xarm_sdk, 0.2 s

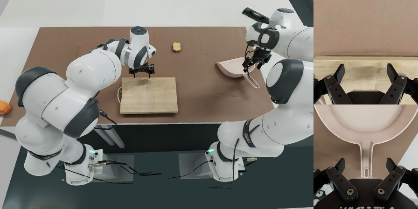R 436 -591 117, -17 -3 -98, 25 -97 -1, 88. L 433 58 60, 0 1 -100, 0 -100 -1, 87. Camera -168 -1 920, 43 -3 -90, -2 -100 2
right.set_servo_cartesian([436.1, -590.9, 116.7, -179.3, 10.0, 14.6])
right.set_gripper_position(850)
left.set_servo_cartesian([433.3, 57.6, 59.7, -179.2, 0.0, -0.2])
left.set_gripper_position(846)

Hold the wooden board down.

right.set_servo_cartesian([435.3, -597.7, 114.8, -180.2, 11.6, 14.4])
right.set_gripper_position(849)
left.set_servo_cartesian([432.1, 56.1, 63.5, -180.0, 0.2, -0.1])
left.set_gripper_position(850)
